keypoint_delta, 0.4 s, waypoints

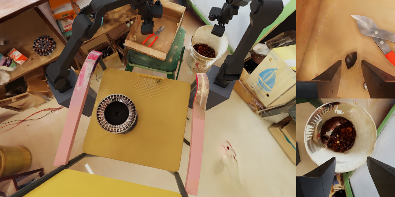R 412 870 656, 2 99 16, 42 -15 90, 45. L 18 813 629, 27 95 12, -3 14 -99, 29. Camera 903, 0 97 25, 100 0 0

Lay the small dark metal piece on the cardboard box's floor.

R500500500502499504498501496 L493480496501501495501500504
